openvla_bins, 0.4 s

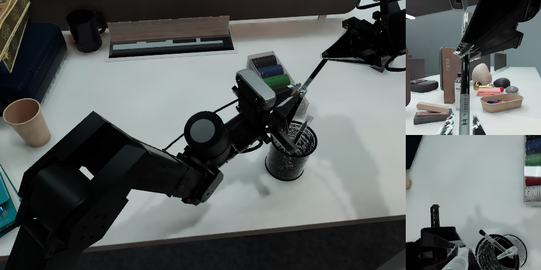R 208 -130 538, -62 11 78, 78 7 62, 8. L 164 -75 573, 81 -59 1, 51 69 -52, 13. Camera 605, 0 -62 -79

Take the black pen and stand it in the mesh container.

128 129 128 127 128 127 0 128 128 127 129 128 128 91
